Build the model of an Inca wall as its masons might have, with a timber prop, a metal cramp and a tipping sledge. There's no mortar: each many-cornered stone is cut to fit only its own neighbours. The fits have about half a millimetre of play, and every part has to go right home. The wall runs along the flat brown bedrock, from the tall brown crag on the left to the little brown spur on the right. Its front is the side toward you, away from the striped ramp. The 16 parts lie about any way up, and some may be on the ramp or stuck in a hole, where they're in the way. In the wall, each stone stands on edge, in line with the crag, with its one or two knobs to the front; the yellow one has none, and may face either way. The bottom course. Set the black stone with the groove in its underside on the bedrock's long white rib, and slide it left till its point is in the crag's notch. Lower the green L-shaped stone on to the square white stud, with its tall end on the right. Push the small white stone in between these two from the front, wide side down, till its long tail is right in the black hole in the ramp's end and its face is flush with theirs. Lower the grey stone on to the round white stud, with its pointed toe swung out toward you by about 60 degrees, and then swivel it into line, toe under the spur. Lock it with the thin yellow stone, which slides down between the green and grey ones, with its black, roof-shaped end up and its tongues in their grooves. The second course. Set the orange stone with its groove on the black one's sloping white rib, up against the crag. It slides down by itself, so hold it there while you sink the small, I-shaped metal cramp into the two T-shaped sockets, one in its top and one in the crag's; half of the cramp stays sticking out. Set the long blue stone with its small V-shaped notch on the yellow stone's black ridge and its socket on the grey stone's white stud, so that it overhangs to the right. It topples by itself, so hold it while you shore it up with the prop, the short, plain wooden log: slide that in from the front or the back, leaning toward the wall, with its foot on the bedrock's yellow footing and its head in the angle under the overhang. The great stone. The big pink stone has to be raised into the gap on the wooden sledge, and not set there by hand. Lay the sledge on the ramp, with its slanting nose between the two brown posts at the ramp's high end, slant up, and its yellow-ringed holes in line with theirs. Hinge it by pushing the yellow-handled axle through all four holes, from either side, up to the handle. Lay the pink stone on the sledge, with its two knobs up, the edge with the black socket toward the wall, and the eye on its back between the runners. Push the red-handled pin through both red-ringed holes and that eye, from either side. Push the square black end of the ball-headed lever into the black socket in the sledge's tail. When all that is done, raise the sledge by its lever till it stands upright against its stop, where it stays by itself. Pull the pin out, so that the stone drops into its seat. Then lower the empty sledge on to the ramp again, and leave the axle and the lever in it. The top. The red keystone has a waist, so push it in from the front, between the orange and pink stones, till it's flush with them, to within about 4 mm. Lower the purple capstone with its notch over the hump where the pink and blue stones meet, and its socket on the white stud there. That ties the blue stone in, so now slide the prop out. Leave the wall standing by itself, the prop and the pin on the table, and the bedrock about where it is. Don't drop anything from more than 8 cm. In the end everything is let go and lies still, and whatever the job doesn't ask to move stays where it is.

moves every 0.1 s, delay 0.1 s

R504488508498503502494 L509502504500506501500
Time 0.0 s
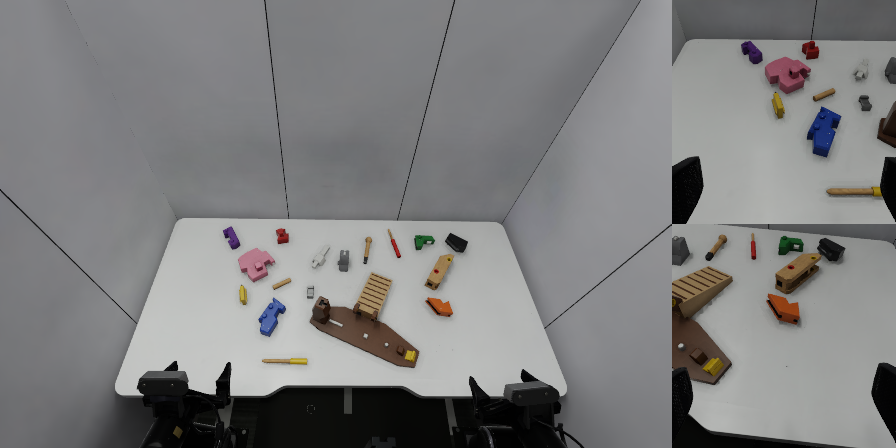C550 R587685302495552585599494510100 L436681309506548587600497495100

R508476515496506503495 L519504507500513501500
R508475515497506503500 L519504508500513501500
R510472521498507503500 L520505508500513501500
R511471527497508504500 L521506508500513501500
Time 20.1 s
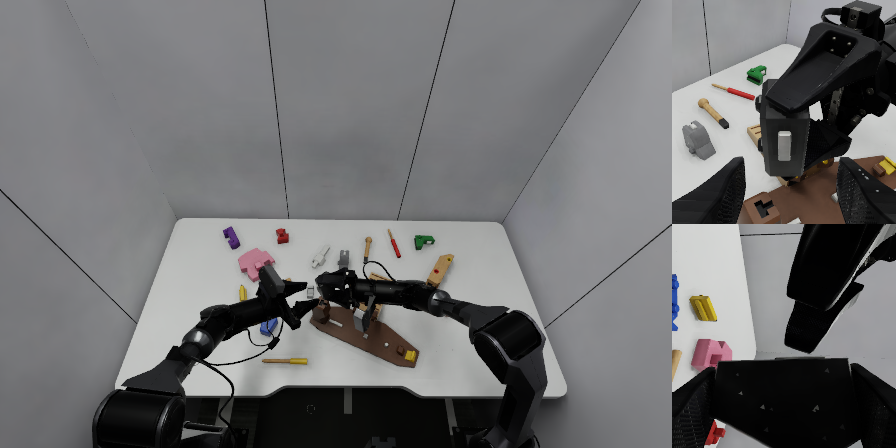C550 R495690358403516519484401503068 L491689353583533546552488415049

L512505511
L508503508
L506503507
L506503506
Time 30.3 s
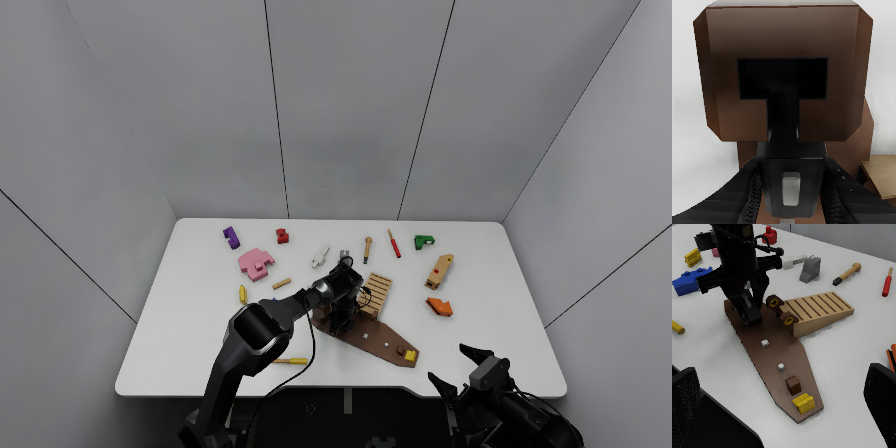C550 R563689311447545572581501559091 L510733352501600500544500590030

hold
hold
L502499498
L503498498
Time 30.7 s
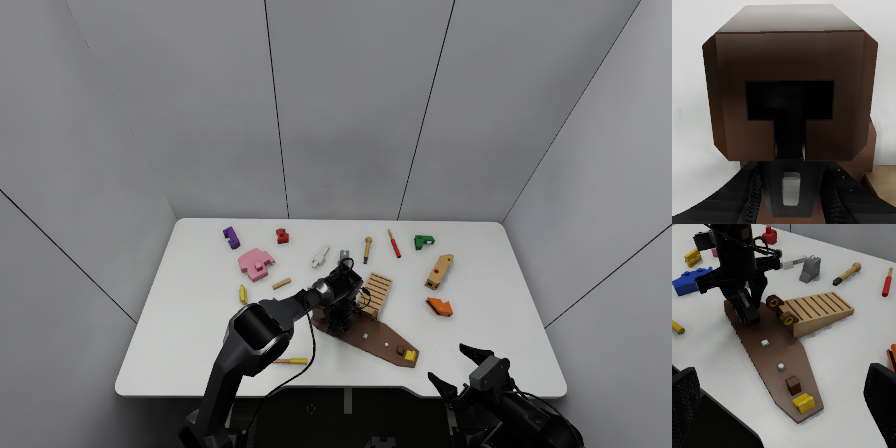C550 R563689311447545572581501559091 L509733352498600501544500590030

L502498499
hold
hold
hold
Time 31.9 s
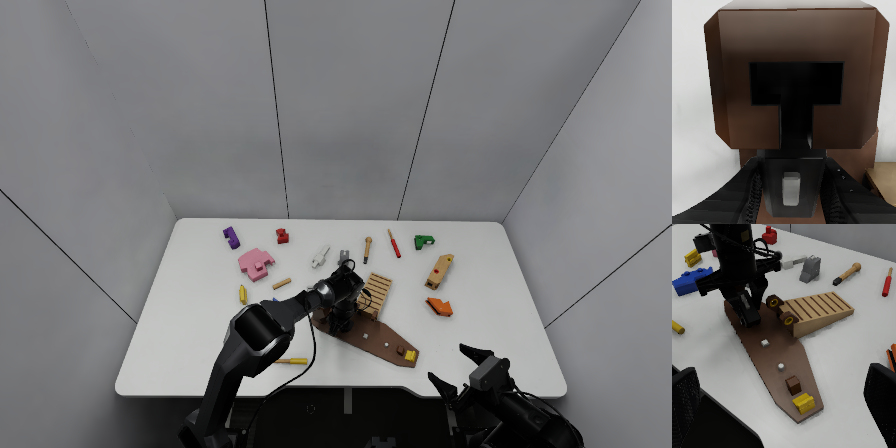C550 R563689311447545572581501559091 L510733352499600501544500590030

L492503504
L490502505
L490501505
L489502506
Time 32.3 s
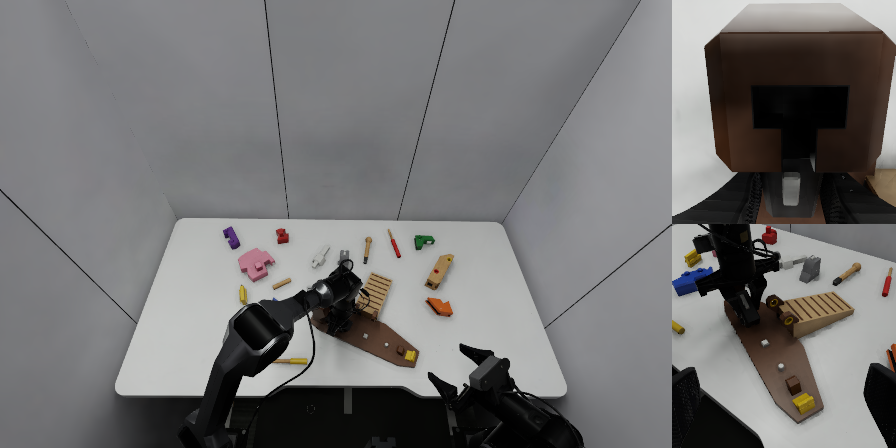C550 R563689311447545572581501559091 L509734352499600501544499590030

L492502504
L494501503
L495501502
L496501502
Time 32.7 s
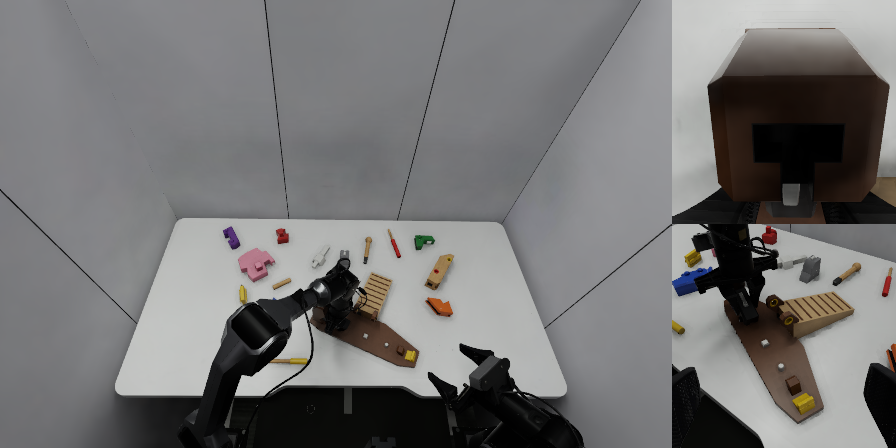C550 R563689311447545572581501559091 L507734353499600501544499590030

L496501502
L496501502
L496501502
L498501501
L498501501
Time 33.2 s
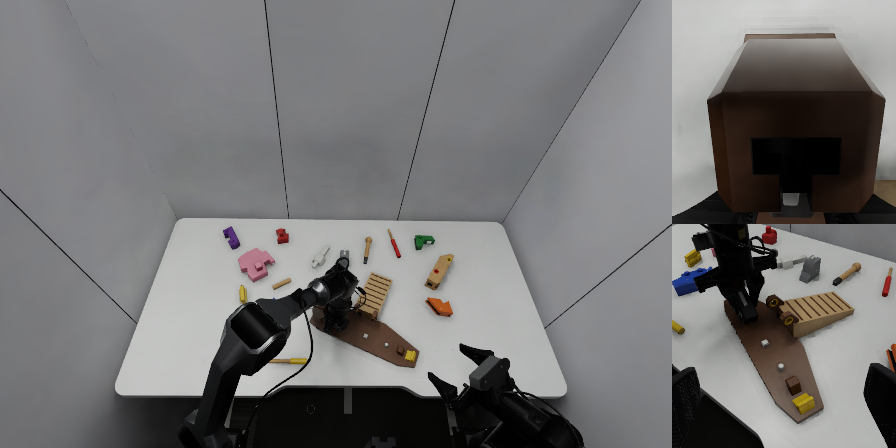C550 R563689311447545572581501559091 L507734353499600501544499590030

L498501501
hold
hold
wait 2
R500500500500500500460 L499501501500499500523
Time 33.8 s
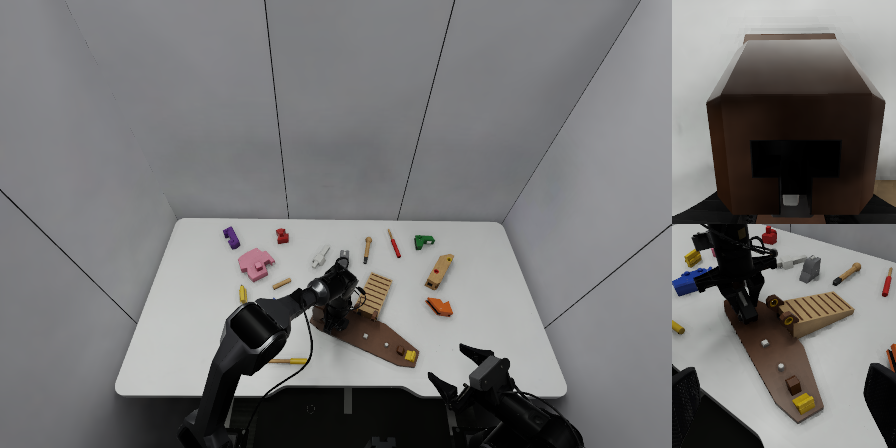C550 R563689311447545572581501559091 L507734353499600501544499590030

R500500500500500500460 L499501501500499500523
R500500500500500500475 L499501500500499500519
R500500500500500500494 L503500498
L505499497
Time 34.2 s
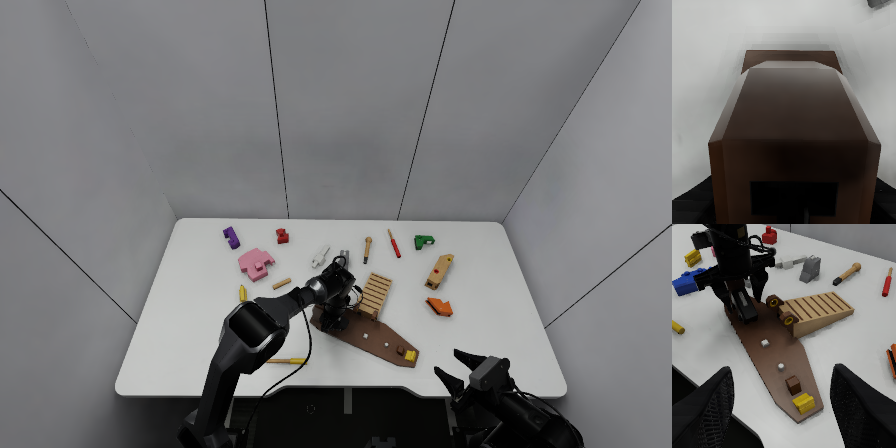C550 R563689311447545572581501559052 L505735355498600501543500590052

L505499497
L505499498
R503492514497506499500 L504485498
R506483528494512498500 L503472499
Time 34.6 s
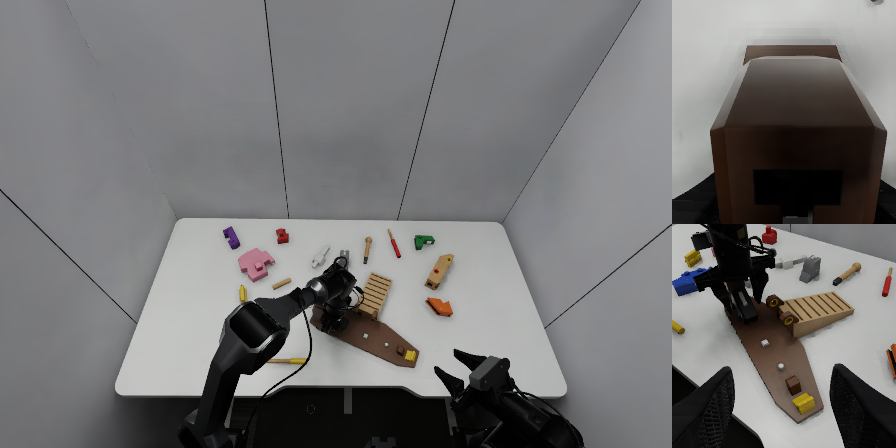C550 R563689312447545572581501559051 L505734354498600501544500590052

R506478539494515498500 L500461497501504498500
R506476543495515498500 L497457495502507497500
R505477544496514498500 L495457494503510496500
R504480545496513499500 L494463492503512495500
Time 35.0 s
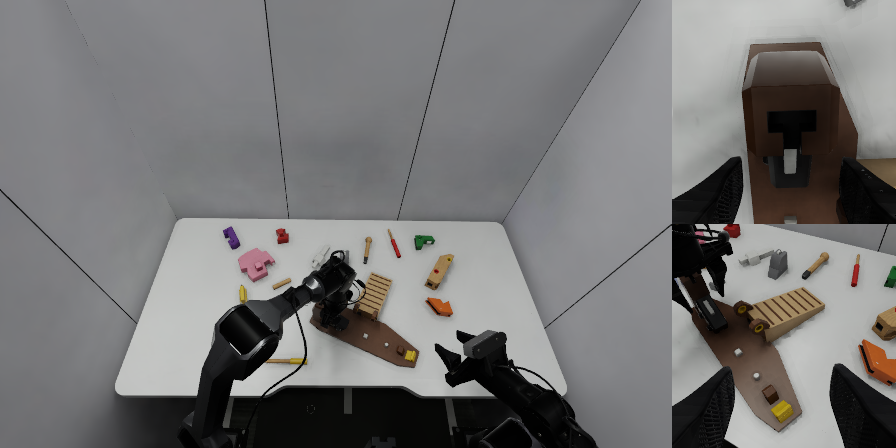C550 R565684322460553575589502546051 L505723354501600504547496588052

R503483546497513499500 L492470489503513495500
R503485547497513499500 L490475487503514496500
R502488533499510500500 L493483492502509497500
R502491534499509500500 L493483493503509496500
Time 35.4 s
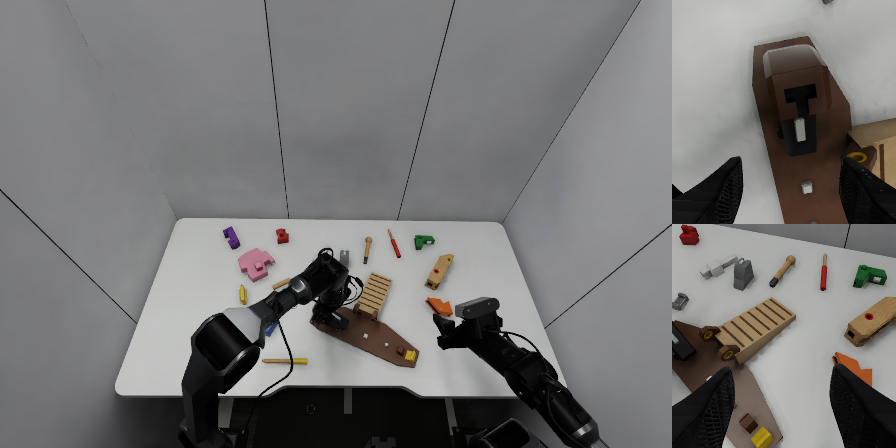C550 R566680336473559576595502532051 L503713351506600508559490580052

R502493539499509500500 L492482492504511495500
R501493546499510500500 L491478490506513495500
R501494534500508500500 L494484494504509496500
R501497534500508500500 L494484494505509496500
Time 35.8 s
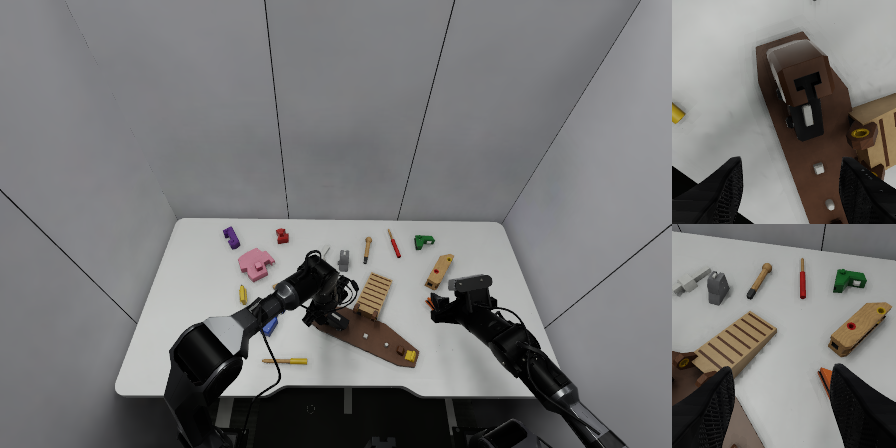C550 R567679347481562576597502522051 L501707348512599511568484571052

R502500539499508500500 L492484492505510496500
R502500546500509500500 L490481490507512495500
R501499534501506500500 L493485494505509496500
R501502534501506500500 L494486494505509496500
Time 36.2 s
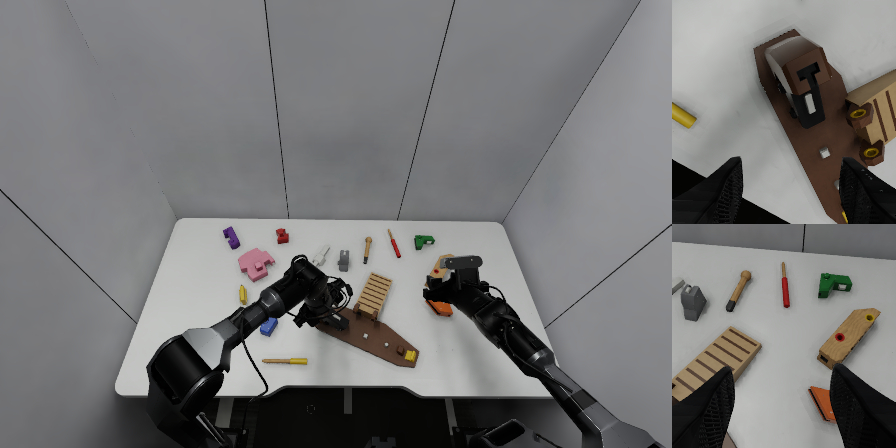C550 R568680357488565575599501515051 L498703345516598514575478563052

R502505538500507500500 L492485492506511496500
R502508544500508500500 L490483489508512496500
R502505533500506500500 L493487493506509497500
R502507532500505500500 L494488493506509497500
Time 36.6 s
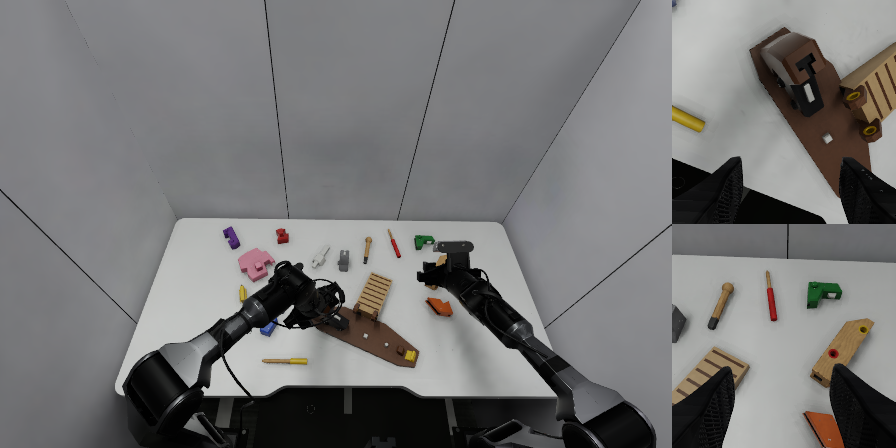C550 R568684370496566575600500506051 L495697342523596519581471550052

R503510536500506500500 L492487491507510497500
R504514541500507500500 L490485489508512496500
R503510531501505501500 L493488492506508497500
R503512530501504501500 L494489492507509497500
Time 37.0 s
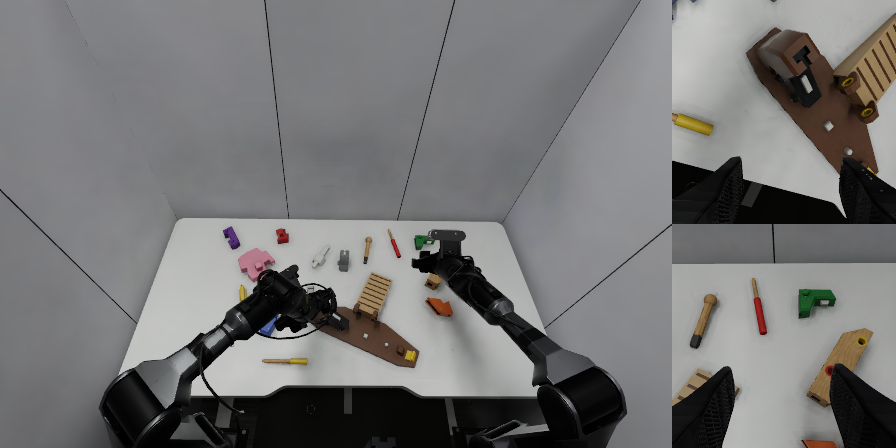C550 R569688380501567574600499499051 L492693338527593523586465538052

R504515533501505500500 L493490491508510497500
R504520539500506500500 L491488489510512497500
R504514529500504500500 L494491492507508497500
R504516527500504501500 L493491492507508498500
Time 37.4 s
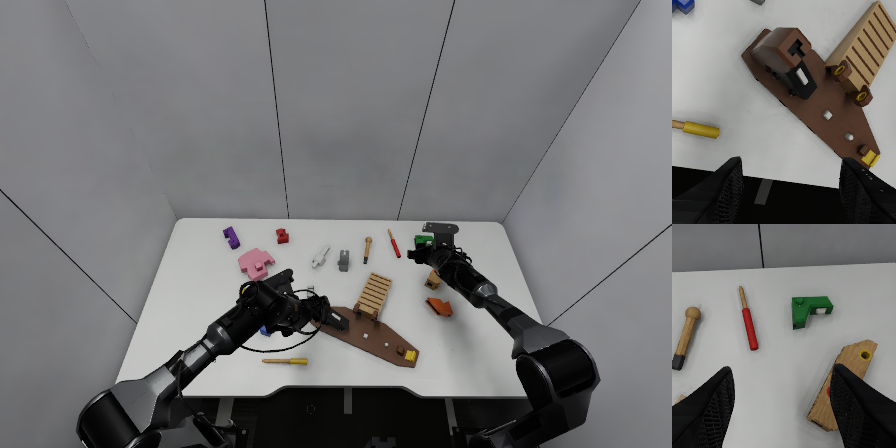C550 R570694389505568573600499494051 L490691335532591527588461527052

R505519530501504501500 L492491491509509498500
R506525535501505501500 L490490489510511498500
R505518526501504500500 L494492492508508498500
R505519524500504500500 L494493492508508498500
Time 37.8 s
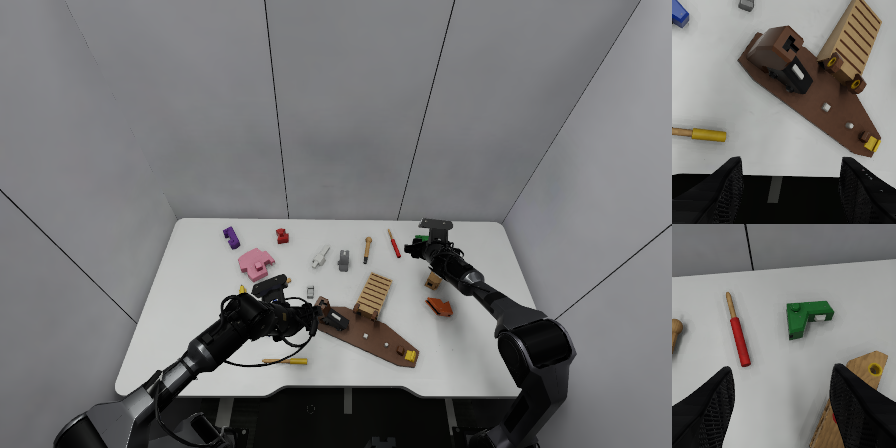C550 R571702397508569572599499490051 L487688332536588531590458514052

R506522526500504501500 L493493491509509498500
R508528530500505501500 L491492489511511498500
R507521522500503501500 L494494492508508498500
R507522521500503501500 L495495492509507498500
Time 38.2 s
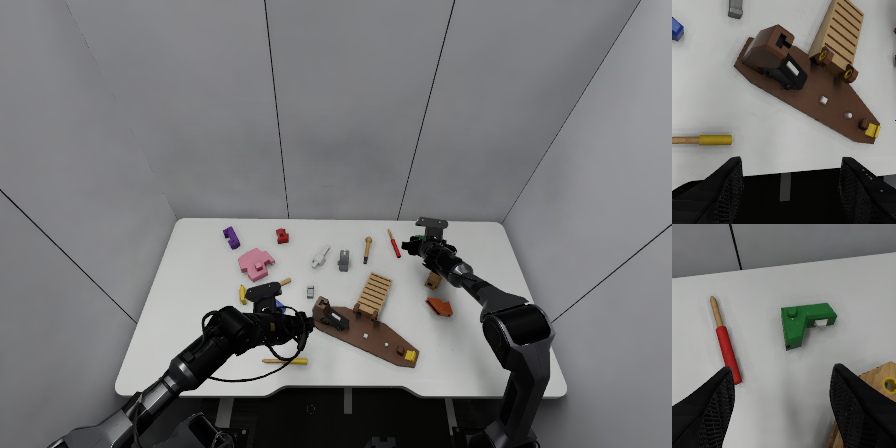C550 R573711405512570570599499485051 L483686328541584535590456498052

R507525523501503501500 L494495491510508498500
R508531526500504501500 L492495489512509499500
R507523519500503501500 L495495493509507499500
R508524517500503501500 L494496492510508499500
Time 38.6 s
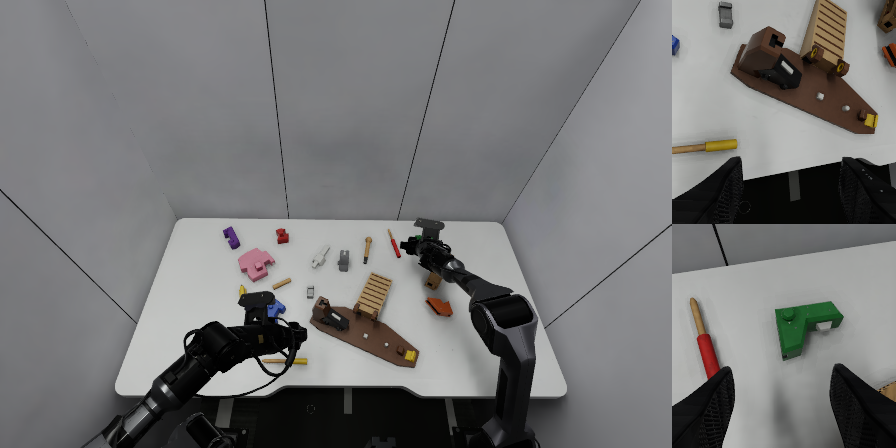C550 R574721412514571569598499481051 L481686324545580540589456486052

R508527518500503501500 L492496490512510500500
R508528518500503501500 L493497490512510500500
R507518513 L492498488515511500500
R505506508 L490499487517512500500
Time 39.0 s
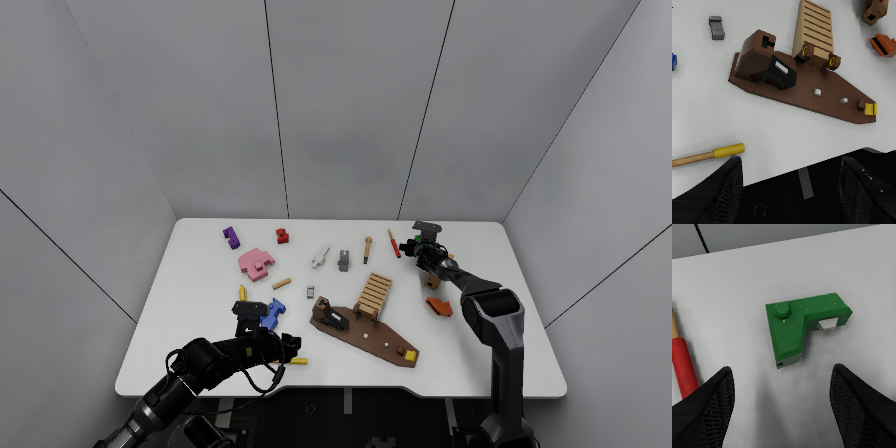C550 R576731416516572567598499479051 L478685321550575544587460471052

R503498506 L489500485520513501500
R502496505 L490501485521513501500
R502497504 L491502487522512502500
R502499503 L492503488521512502500
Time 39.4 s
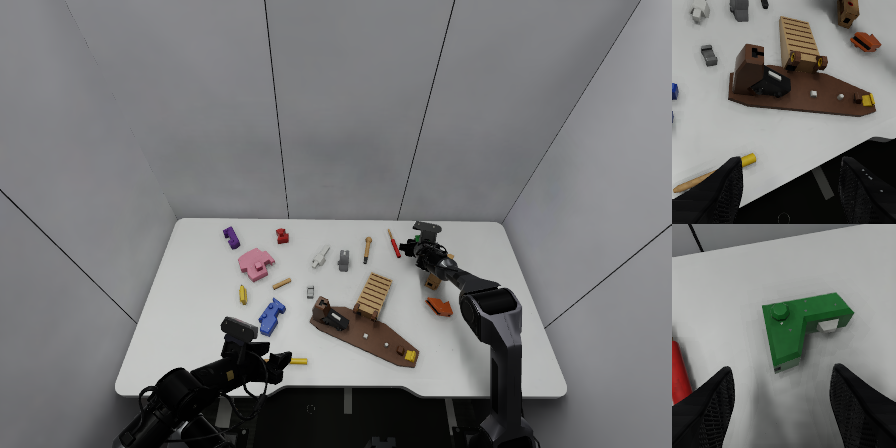C550 R577731417516572568598499478051 L473686316556565552581469451052

R502500502 L495502493515508502500
L495502495514507502500
L496502496514506502500
L496503495514506502500
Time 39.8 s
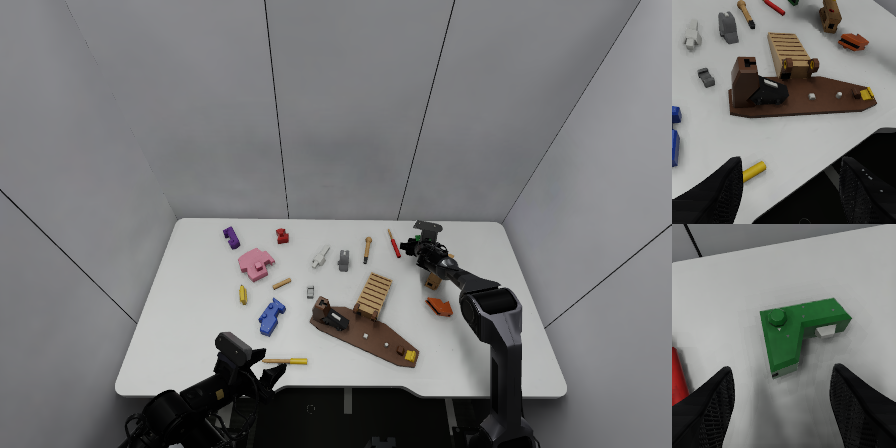C550 R577731418516572568598499478051 L471688312560557556576480439052

L497501497511504502500
L498501498511504502500
L499501498511504501500
L499502497511504501500
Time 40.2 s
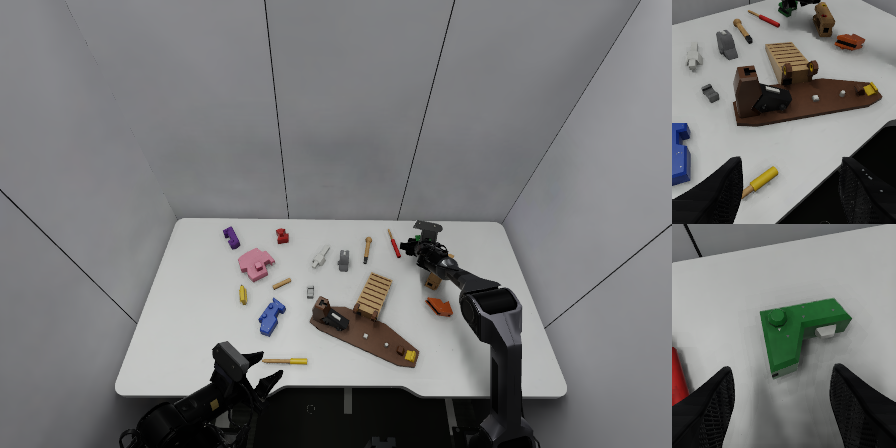C550 R577731418516572568598499478051 L470689311562551560573491432052

L498502497512504501500
L499501498508502500500
L500499500505501499500
L501497501
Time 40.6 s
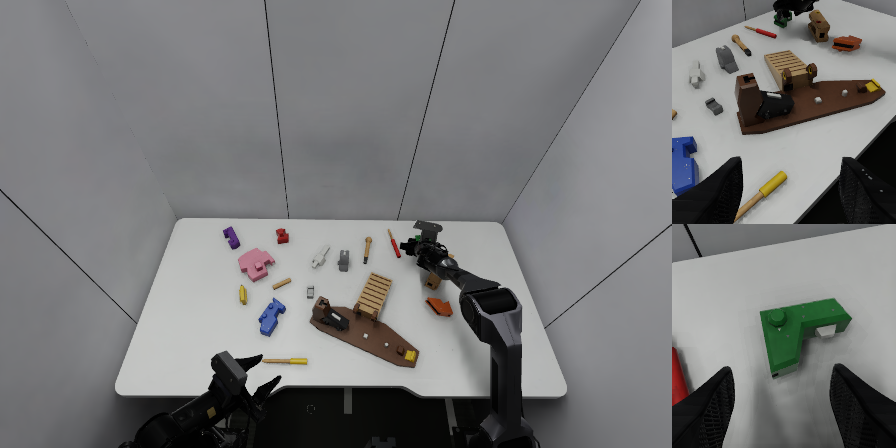C550 R577731418516572568598499478051 L469691310563547562570500428052

L501496501
L501496501
L501497501
L501497501
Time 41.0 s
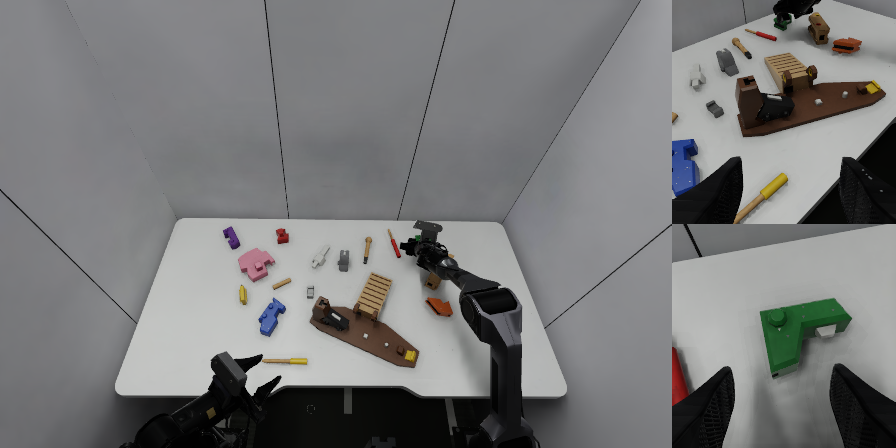C550 R577731418516572568598499478051 L469691310564546562570501428052

L500498501
hold
hold
hold
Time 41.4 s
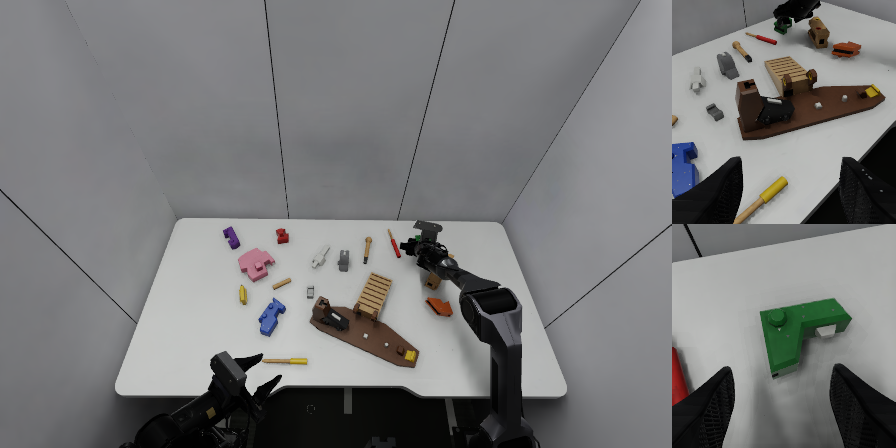C550 R577731418516572568598499478051 L469690310564545563570500429052

hold
hold
R501505505
R503510510
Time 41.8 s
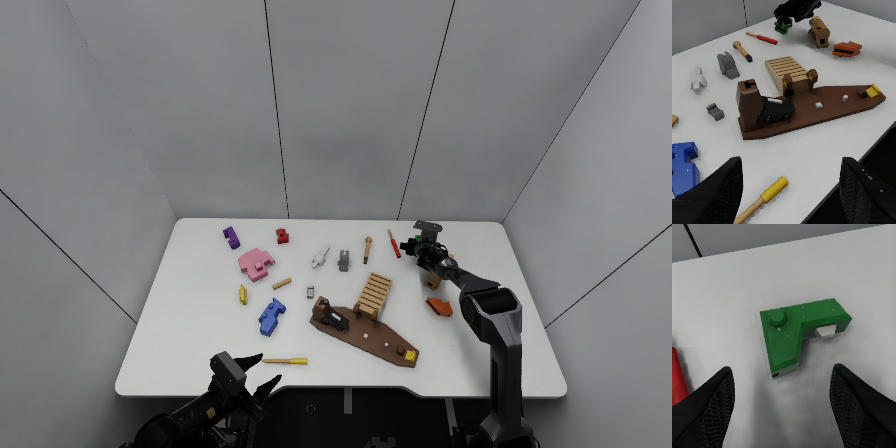C550 R577731418516571568598499478051 L469690310564545563570500429052

R503510509
R504510509
R503509508
R502508508
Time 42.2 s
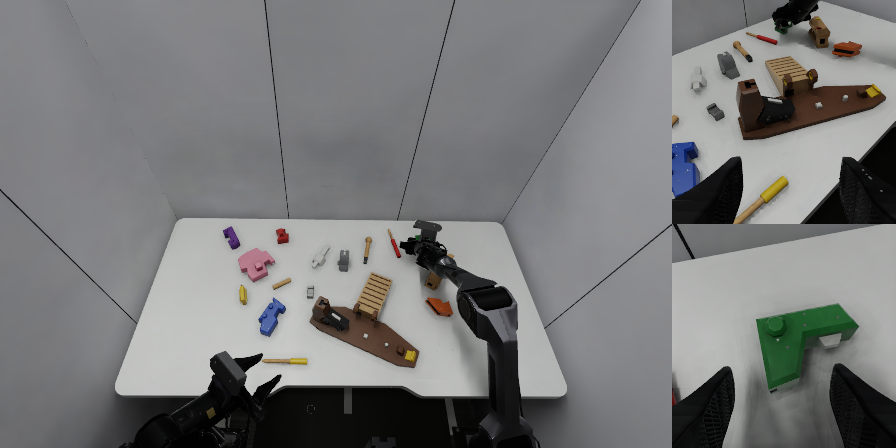C550 R578734421516571568597500477051 L469690310564545563570500429052

R501506506
R501505505
R501505505
R502506505
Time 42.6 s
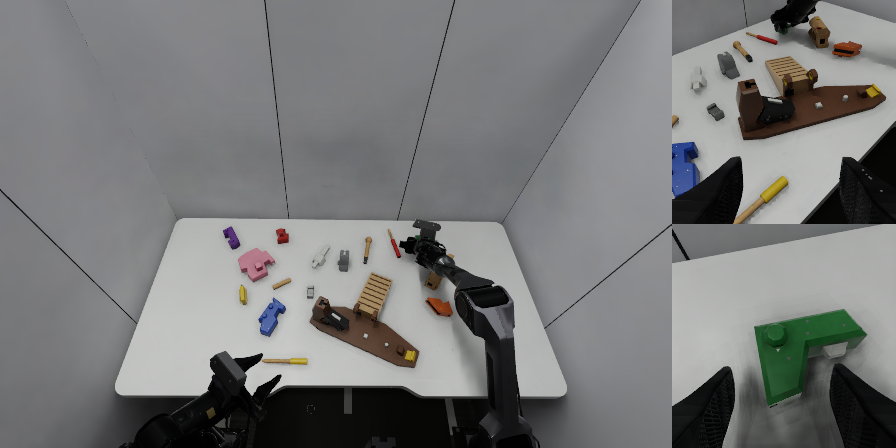C550 R579737423516571568597500477051 L469690310564545563570500429052

R502506506
R502505505
R501503503
hold
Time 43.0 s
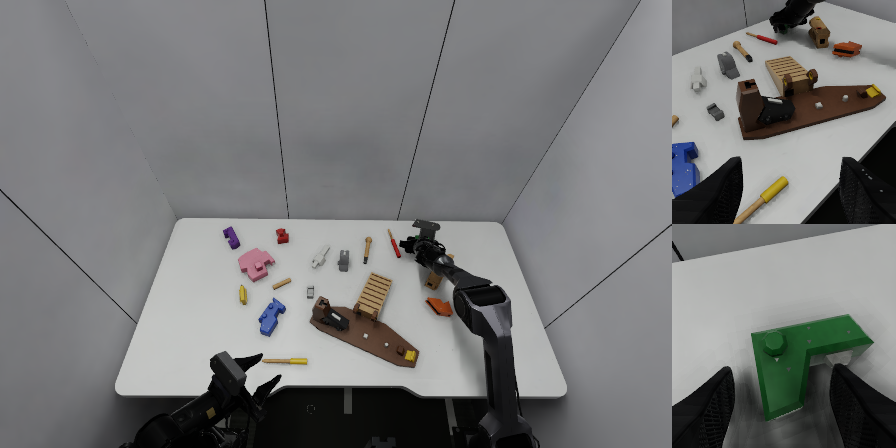C550 R579739425516572568597500477051 L469690310564545563570500429052

hold
hold
hold
R500500500501500500460
R500500500501501500460
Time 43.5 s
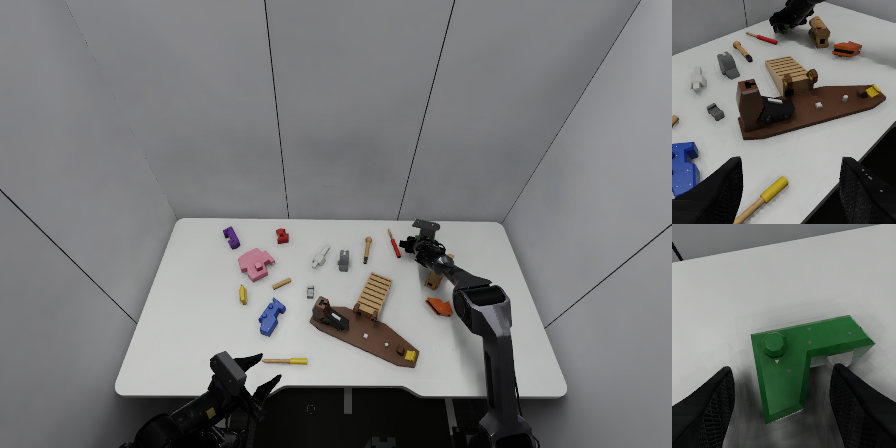C550 R579739425516571568597500478044 L469690310564545563570500429052

R500500499500501500464
R500501499500500500472
R500501499500500500472
R500501499500500500472
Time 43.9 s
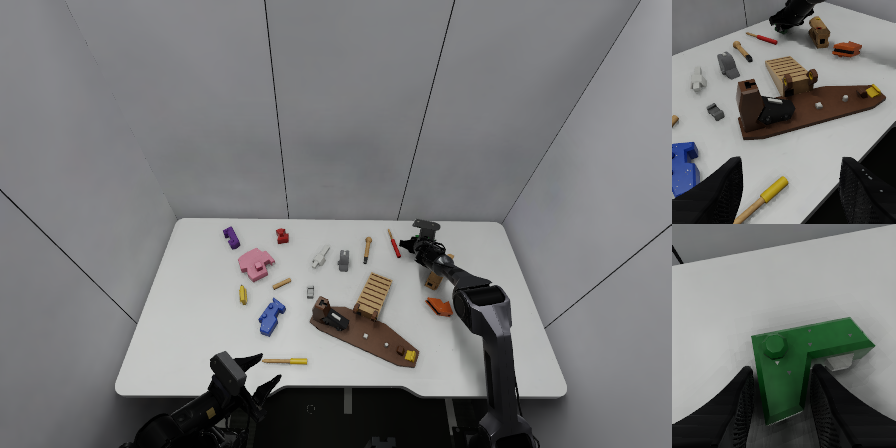C550 R579739426516571569597500477029 L469690310564545563570500429052

R500494499
R500488499
R500482499
R501477499
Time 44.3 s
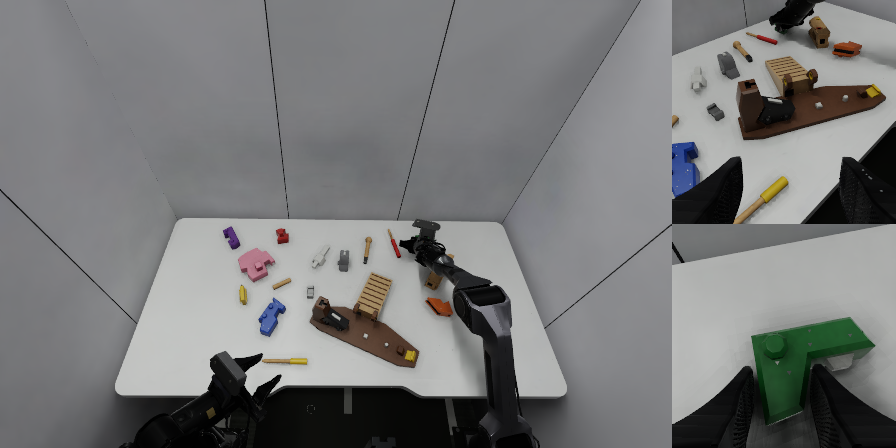C550 R579738425515571568597500478029 L469690310564545563570500429052

R502480500
R502486500
R502490500
R501491501
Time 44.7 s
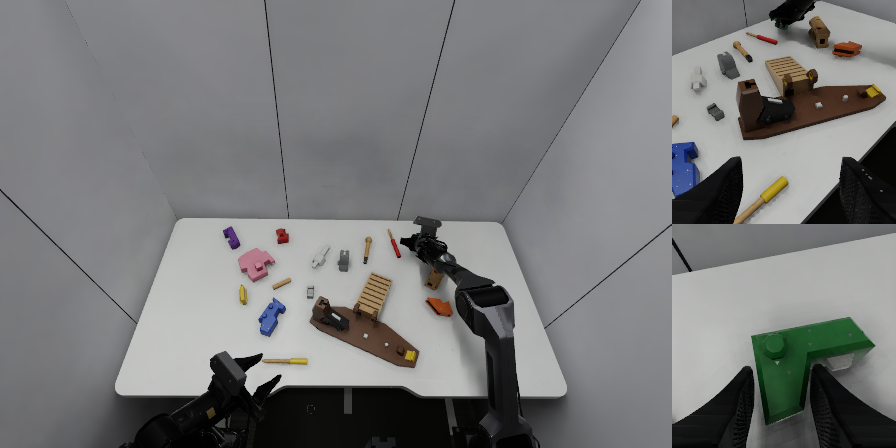C550 R579735425515572568598500478029 L469690310564545563570500429052

R501491501
R501491501
R501492501
R500495501
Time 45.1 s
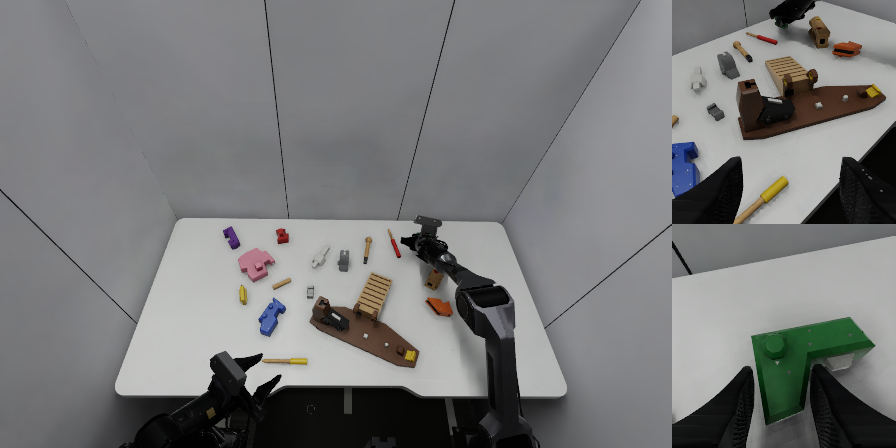C550 R579734425516572568597500478029 L469690310564545563570500429052

R500497501
hold
hold
R489487499501495495490
R478476497501490491490
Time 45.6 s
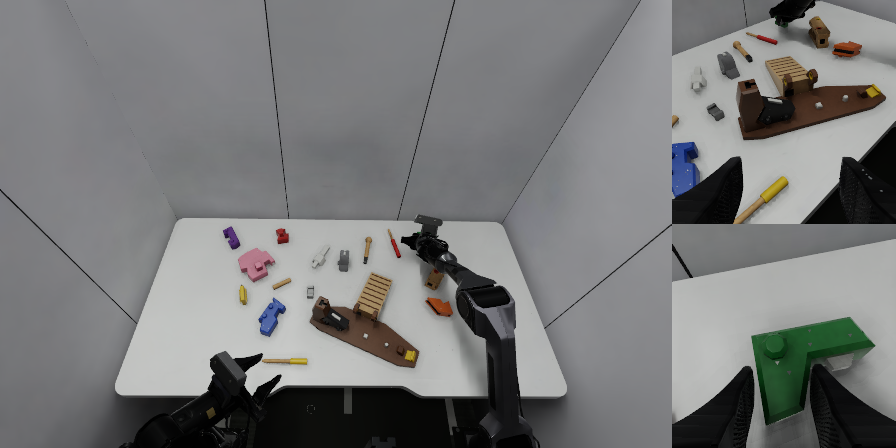C550 R579733425516571568597499478029 L469690310564545563570500429052

R468466494502485487490
R461462492502482484490
R460463489501481483490
R462465486501481482490
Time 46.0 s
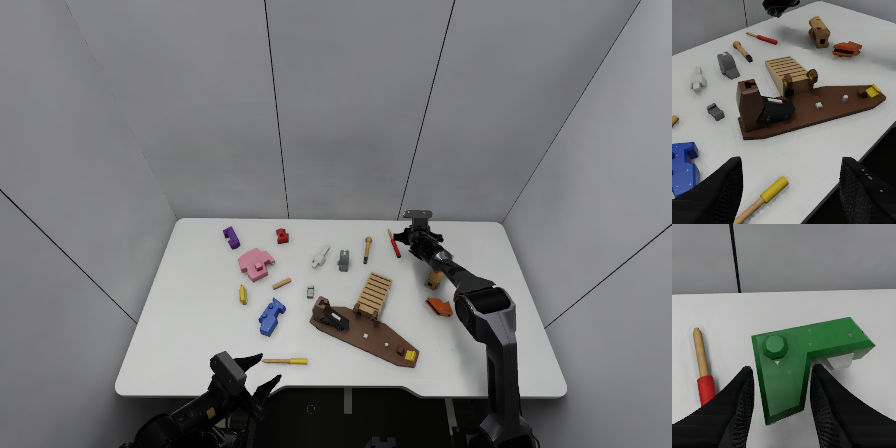C550 R570721424515567572599486493029 L469690310564545563570500429052

R464466484501482482490
R465466482501483483490
R466468480501483482490
R467470478501483482490
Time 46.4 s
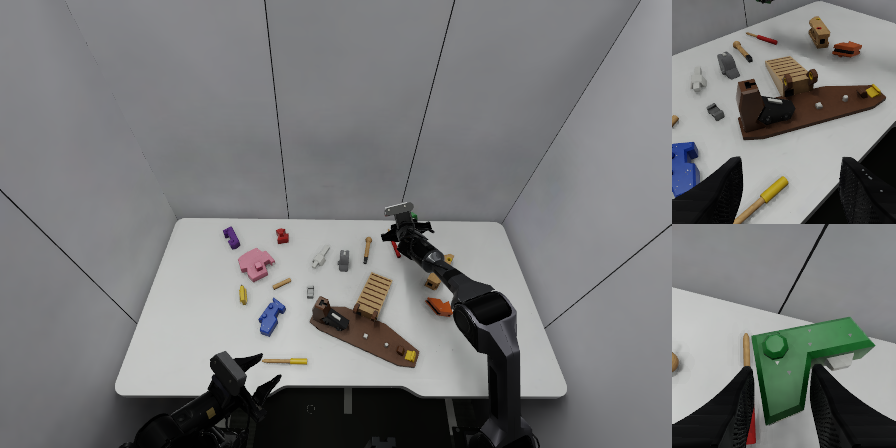C550 R558707420512563577594468512029 L469690310564545563570500429052

R469473476500483482490
R470475474500483481490
R472479473500483481490
R473482472499483481490
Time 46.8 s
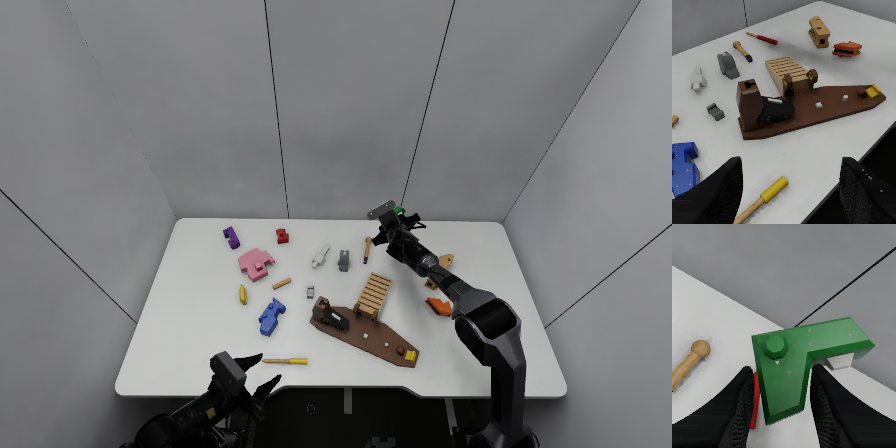C550 R547695413509560580581450529029 L469690310564545563570500429052

R475486471499483480490
R476488470499484480490
R478492469498484481490
R479494469498484480490
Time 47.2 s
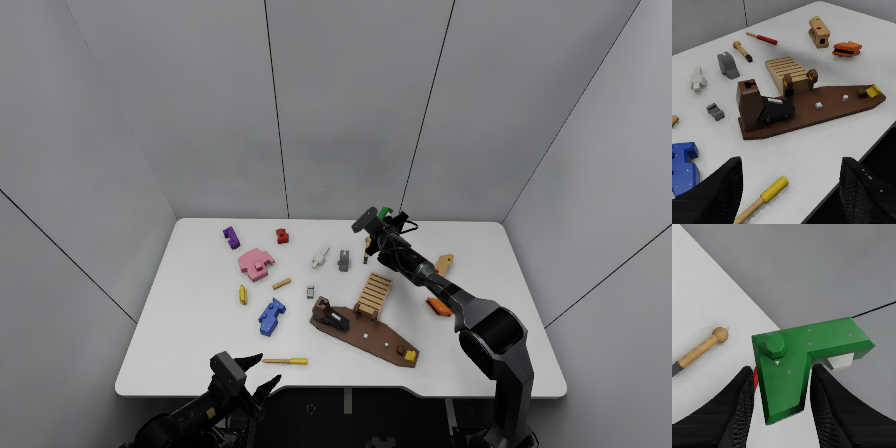C550 R539689406506559580565436542029 L469690310564545563570500429052

R482496469498485480490
R483499468498485480490
R485503468497485480490
R487505469497485479490
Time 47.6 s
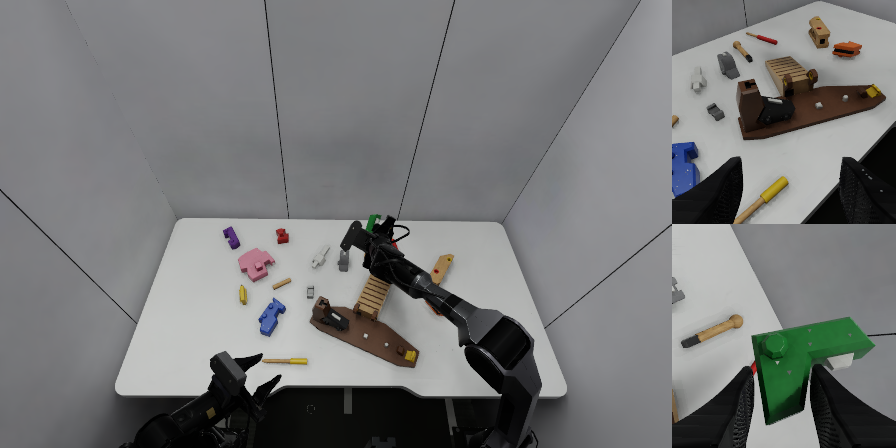C550 R532685394504560580538425554029 L469690310564545563570500429052

R490507470497485479490
R491509469497485479490
R493512470496486479490
R494513470496486479490
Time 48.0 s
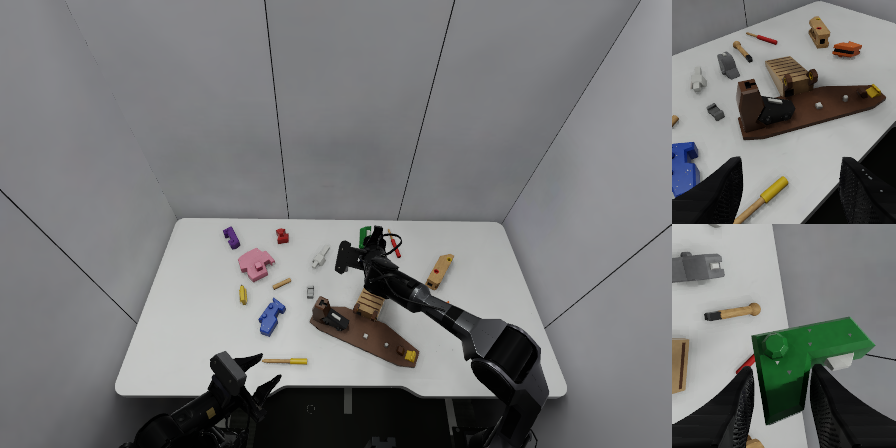C550 R528686384504562578511422562029 L469690310564545563570500429052

R496515470496486479490
R497516470496486479490
R499517471496486479490
R501518472496486479490
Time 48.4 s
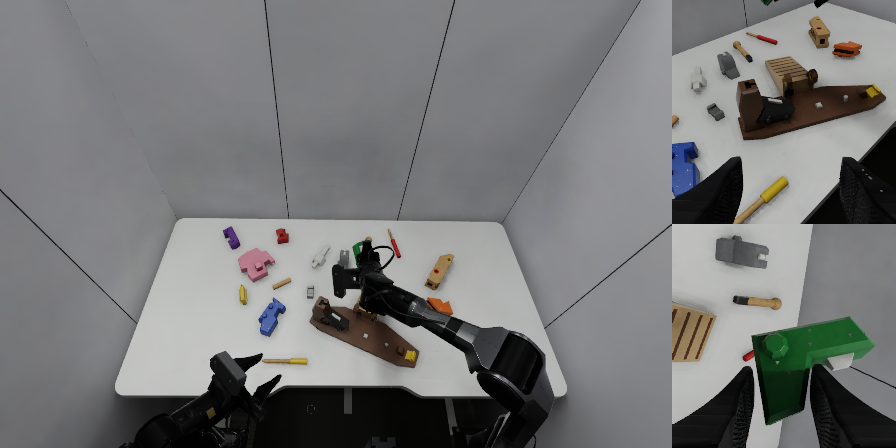C550 R525689375505565576484426565029 L469690310564545563570500429052

R503519472496486479490
R504519472496486479490
R505518473496486479490
R506517473496486478490
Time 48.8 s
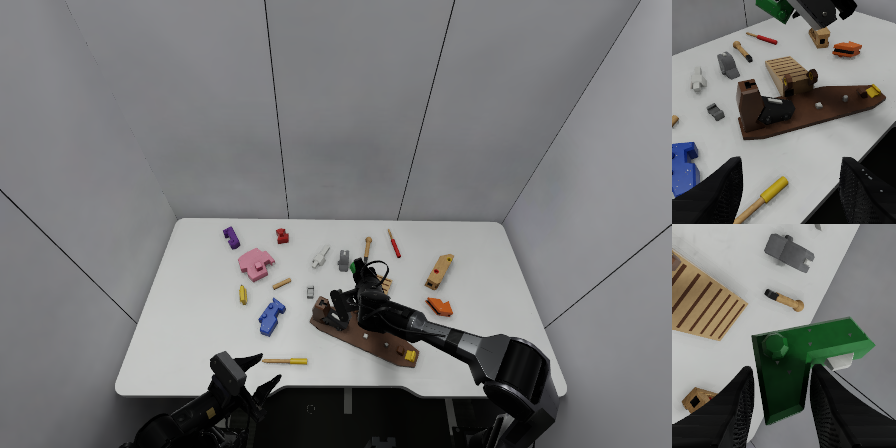C550 R525694365507568573458436564029 L469690310564545563570500429052

R508516474496486478490
R508516474496486478490
R510517475497486479490
R510518475497486479490
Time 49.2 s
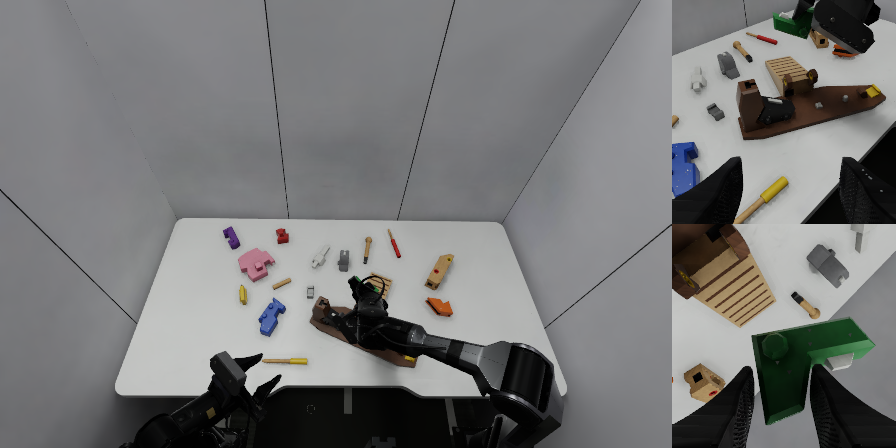C550 R526698357511570571435451558029 L469690310564545563570500429052

R511521476497486478490
R511523477497486478490
R511531482498488481490
R510539486499490484490
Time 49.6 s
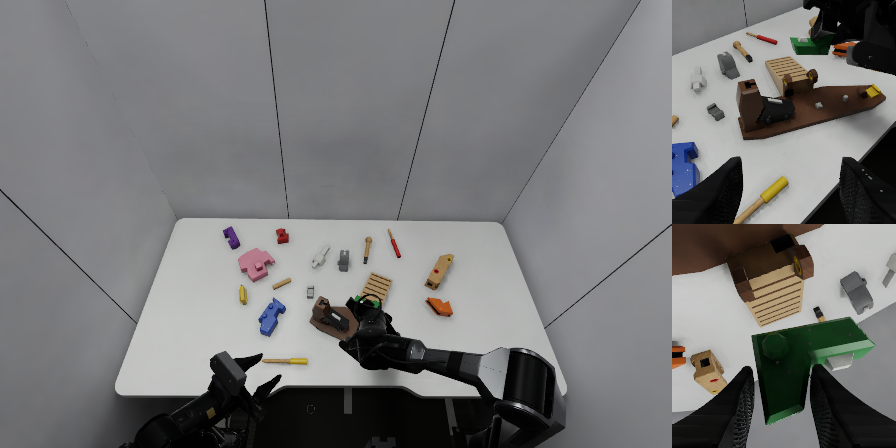C550 R528703349515570570418469548029 L469690310564545563570500429052

R508538490499492487490
R503540493499495492490
R501538496499497496490
R501535497
